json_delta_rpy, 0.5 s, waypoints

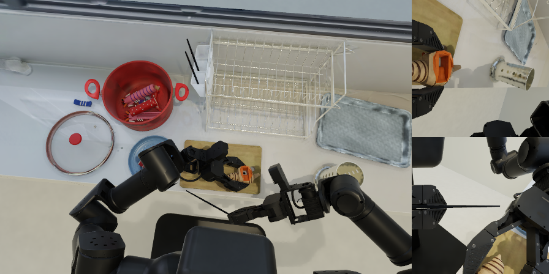R 160 -51 125, -32 80 -51, 48 -33 -81, 5. L 305 -82 74, -1 -81 -59, -96 -16 24, 62. Camera 147 35 1019, 29 4 -96, 13 -99 0

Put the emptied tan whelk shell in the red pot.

{"right": {"position": {"x": 0.3, "y": -0.1, "z": -0.1}, "rotation": {"roll": 0.0, "pitch": 0.0, "yaw": -0.1}, "grip": 0.00}, "left": {"position": {"x": 1.5, "y": -1.5, "z": 10.9}, "rotation": {"roll": -0.3, "pitch": -0.2, "yaw": 0.1}, "grip": 0.19}}
